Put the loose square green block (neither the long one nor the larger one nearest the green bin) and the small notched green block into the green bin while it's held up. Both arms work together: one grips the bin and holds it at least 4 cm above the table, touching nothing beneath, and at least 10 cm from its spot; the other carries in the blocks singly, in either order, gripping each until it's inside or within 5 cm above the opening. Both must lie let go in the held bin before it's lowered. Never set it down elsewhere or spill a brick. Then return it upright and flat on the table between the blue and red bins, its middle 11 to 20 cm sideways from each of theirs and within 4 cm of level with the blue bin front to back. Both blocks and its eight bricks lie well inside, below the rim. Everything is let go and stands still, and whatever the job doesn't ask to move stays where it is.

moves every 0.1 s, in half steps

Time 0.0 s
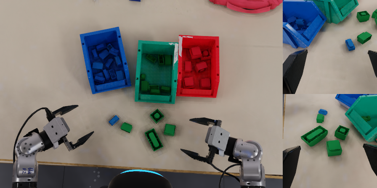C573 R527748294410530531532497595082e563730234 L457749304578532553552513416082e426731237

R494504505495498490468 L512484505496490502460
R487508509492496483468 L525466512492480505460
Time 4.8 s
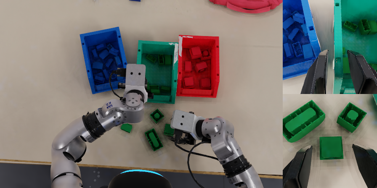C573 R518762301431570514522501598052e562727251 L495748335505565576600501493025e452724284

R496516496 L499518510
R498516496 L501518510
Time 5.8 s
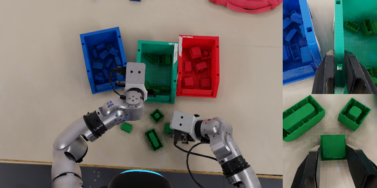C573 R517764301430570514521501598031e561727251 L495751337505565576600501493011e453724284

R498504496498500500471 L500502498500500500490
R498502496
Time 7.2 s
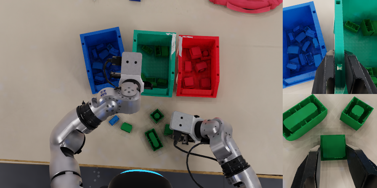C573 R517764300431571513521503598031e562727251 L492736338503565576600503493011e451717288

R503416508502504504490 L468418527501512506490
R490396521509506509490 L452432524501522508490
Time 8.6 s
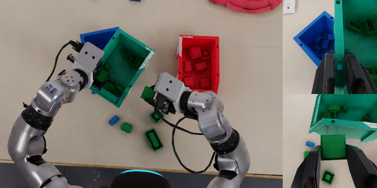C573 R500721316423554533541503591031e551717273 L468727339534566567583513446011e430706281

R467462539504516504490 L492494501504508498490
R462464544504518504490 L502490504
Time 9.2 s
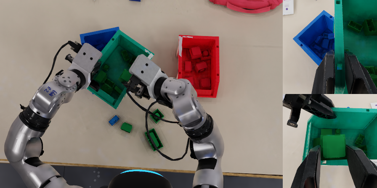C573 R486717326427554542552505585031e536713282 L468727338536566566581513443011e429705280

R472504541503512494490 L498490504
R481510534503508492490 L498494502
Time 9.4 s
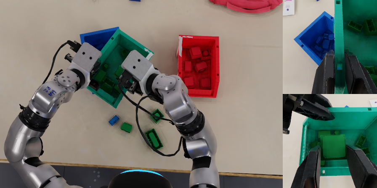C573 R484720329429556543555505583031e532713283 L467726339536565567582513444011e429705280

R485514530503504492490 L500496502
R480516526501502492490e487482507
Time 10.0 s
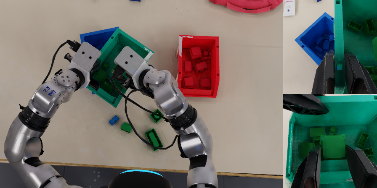C573 R482727333435562543557504582031e530711283 L467726339536565567582513444011e429705280

R487496513
R487496513506498497490
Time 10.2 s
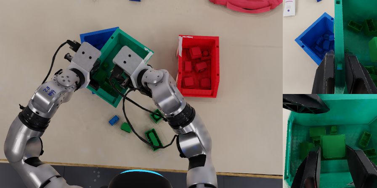C573 R481728334435564542557504582031e529711283 L467726339536565567582513444011e429705280

R487494513506498497490
R489490511506498497490
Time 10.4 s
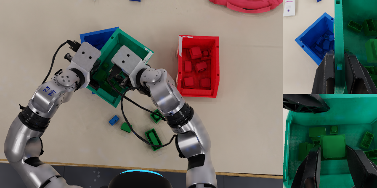C573 R480729334435564541557505582031e528711283 L467726339536565567582513444011e429705280

R493486511508498499514
R493482509508498499512
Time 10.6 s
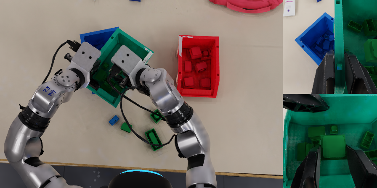C573 R480730334436565541557505582035e528711284 L467726339536565567582513444011e429705280

R493480507508498499509
R495480507508500499500
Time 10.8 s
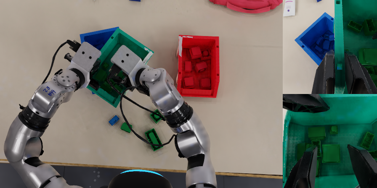C573 R480730334436565541557505582039e528711284 L467726339536565567582513444011e429705280

R495480507508500499500
R496484504506500499500
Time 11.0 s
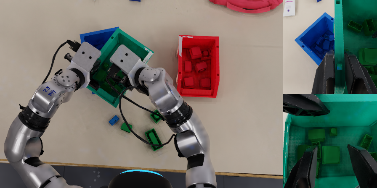C573 R480729335436564542557503582039e528710284 L467726339536565567582513444011e429705280

R496488504
R498494502
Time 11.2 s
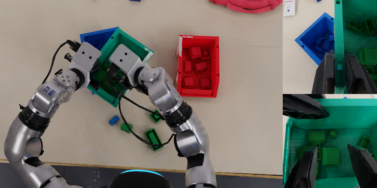C573 R479728335436564543556502583039e528710284 L467726339536565567582513444011e429705280

hold
hold
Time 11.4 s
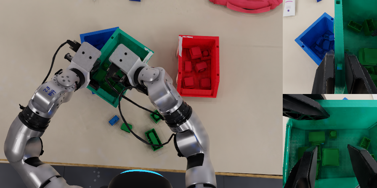C573 R479727335436564543556502583039e528709284 L467726339536565567582512444011e429705280

hold
R511472487505500508500
R522444474509500515500
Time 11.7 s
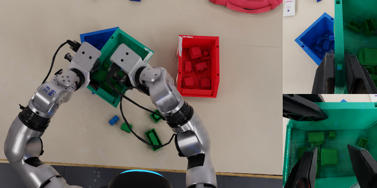C573 R481725335435561545557501582039e529710284 L467726339536565567582512444011e429705280

R537430461509496515500
R544432456507494513500
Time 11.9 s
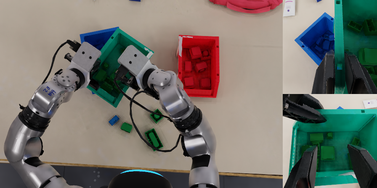C573 R485718332433556548557499582039e533710283 L467726339536565567582512444011e429705280

R556456455501490506500
R558480455494488503500
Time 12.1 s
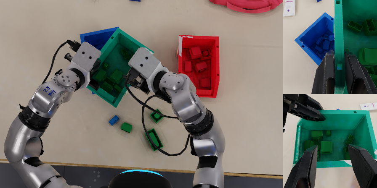C573 R491714329431555547556499583039e538709282 L467726339536565567582512444011e429705280

R550514449492486497500
R535538443491486495500
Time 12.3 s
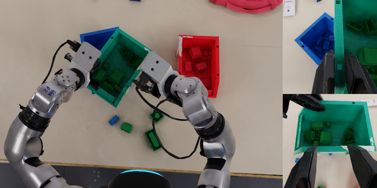C573 R496715325430557544553500585039e543710281 L467726339536565567582512444011e429705280

R515554442493486495500
R503560446494488497500
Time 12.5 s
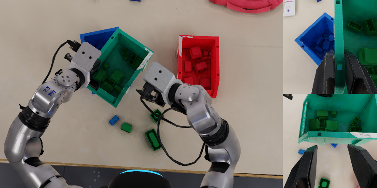C573 R497720320430559540550501587039e546714278 L467726339536565567582512444011e429705280

R492564451496490496500
R488566455498492496500e515540470
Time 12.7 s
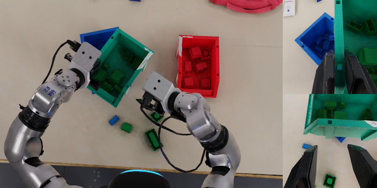C573 R497726317430560538548501587039e547718275 L467726339536565567582512444011e429705280

R482568457498492496500e511538471
R476570456496490496500
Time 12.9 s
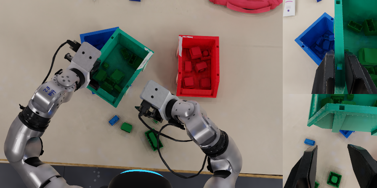C573 R495732313430561536547501588039e548722273 L467726339536565567582512444011e429705280

R472570458496492498500
R475566462498492498500
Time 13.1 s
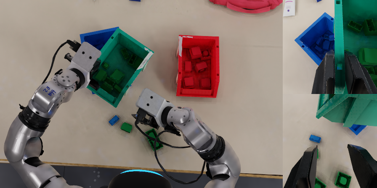C573 R493738309429562533544502590039e548725270 L467726339536565567582512444011e429705280

R484544473
R486538481500498498500
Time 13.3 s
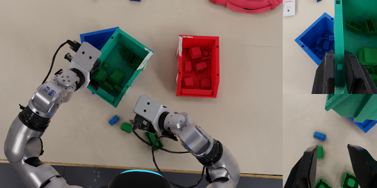C573 R492742307429562533543502590039e548728268 L467726339536565567582513444011e429705280

R484540481498498498500
R484542479
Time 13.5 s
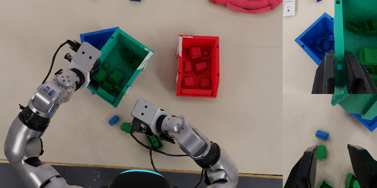C573 R490745306429563532543502590039e547729266 L467726339536565567582513444011e429705280

R488534483498498498500
R491528485e507504489
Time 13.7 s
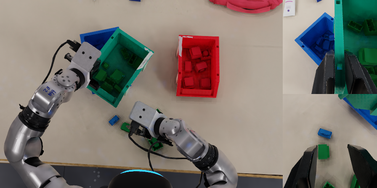C573 R489748305430563533543500590039e547730265 L467726339536565567582513444011e429705280

R491526487e507502493
R490524483496496500500
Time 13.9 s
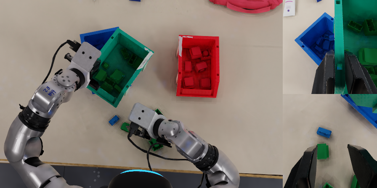C573 R489749305430563533542499591039e548730265 L467726339536565567582513444011e429705280

R490522483494496501500
R493522485494498499500
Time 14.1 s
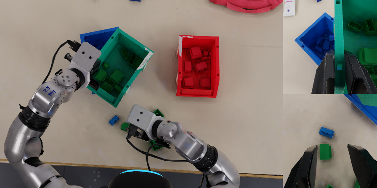C573 R488750304430564532541499591039e548730265 L467726339536565567582513444011e429705280

R493524487
R495522486
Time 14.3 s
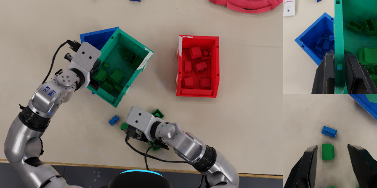C573 R487752303430564531541500591039e548731264 L467726339536565567582513444011e429705280

R497516490
R499510494
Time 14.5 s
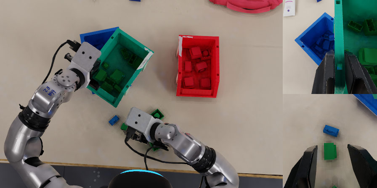C573 R487752302430564531541501591039e548731264 L467726339536565567582513444011e429705280

R499508494
R501508494
R502508496
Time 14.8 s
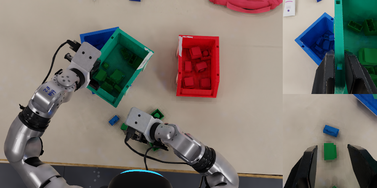C573 R487753302430564531541501591039e548731264 L467726339536565567582513444011e429705280

R501508494
R500506496
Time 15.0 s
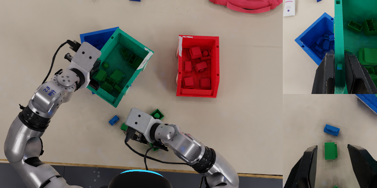C573 R487753302430564531541501591039e548732264 L467726339536565567582513444011e429705280

R500504498
hold
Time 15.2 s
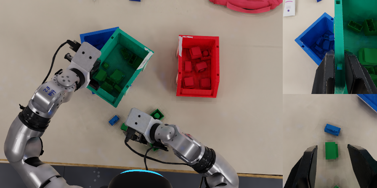C573 R487753302430564530541502591039e548732263 L467726339536565567582513444011e429705280

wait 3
R498518502
R498534502
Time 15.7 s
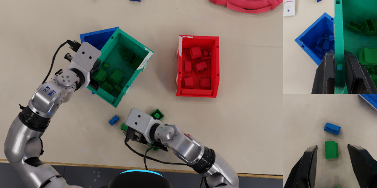C573 R487755302430565530541502591039e548732263 L467726339536565567582513444011e429705280

R496530504
R496524504
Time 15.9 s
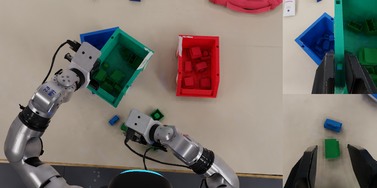C573 R487758302430565530541502591039e548733262 L467726339536565567582513444011e429705280

R496522504
R496522502
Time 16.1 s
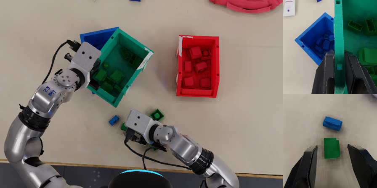C573 R487760302430565530542502591039e548733262 L467726339536565567582513444011e429705280

R496516502
R496512500
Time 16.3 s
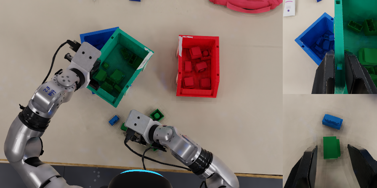C573 R486762303430565531542502591039e548733261 L467726339536565567582513444011e429705280

R496512500
R496514500
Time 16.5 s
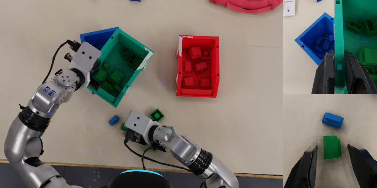C573 R486763303430565531542502591039e548734261 L467726339536565567582513444011e429705280

R496516500
R496510500
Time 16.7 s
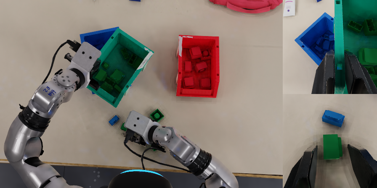C573 R486765303430565531542502591039e548734260 L467726339536565567582513444011e429705280

R496504500
hold
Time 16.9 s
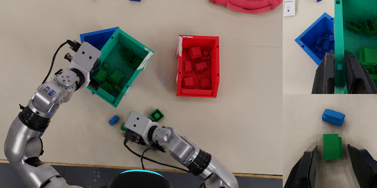C573 R486765303430565531542502591039e547734260 L467726339536565567582513444011e429705280

R498498500502500502461
R498498500502500502461
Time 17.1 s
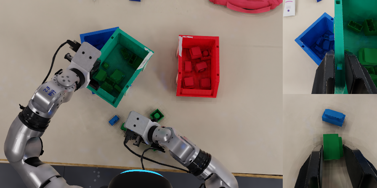C573 R486765303430565531542502591024e547734260 L467726339536565567582513444011e429705280

R498498500502500502475
R498496500502500500479
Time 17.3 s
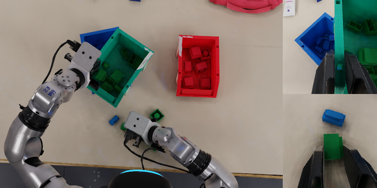C573 R486765303430564531542502591022e547734260 L467726339536565567582513444011e429705280

R498498500500500500479
R500498500500500500479
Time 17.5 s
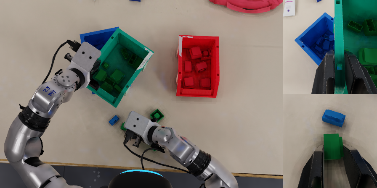C573 R486765303430564531542501591022e547734260 L467726339536565567582513444011e429705280

hold
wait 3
R504470498
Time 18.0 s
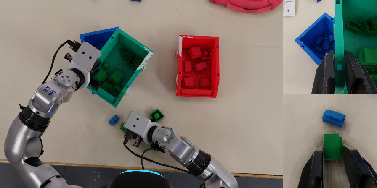C573 R486764303430565531542501591022e547734260 L467726339536565567582513444011e429705280

R508440497
R518418502498500498490
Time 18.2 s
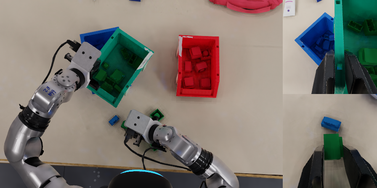C573 R487758303430564532542500591022e548733262 L467726339536565567582513444011e429705280

R527414508496502496490
R540412519493504493490
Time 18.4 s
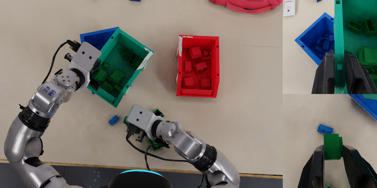C573 R489750305432565533542499591022e548729266 L467726339536565567582513444011e429705280

R547410526491506493490
R551410534491508493490
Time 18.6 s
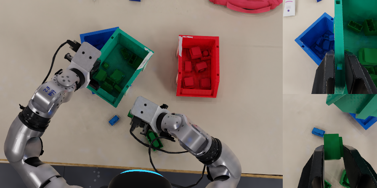C573 R493741308434567533543498590022e549724271 L467726339536565567582513444011e429705280

R550410538489508493490
R543410548490510495490
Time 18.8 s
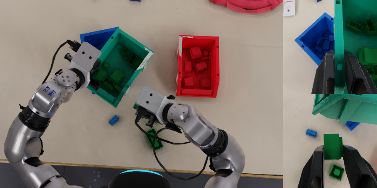C573 R497732312436569534545498589022e550716275 L467726339536565567582513444011e429705280

R535410555490510499490
R518422563492512505490e502406524
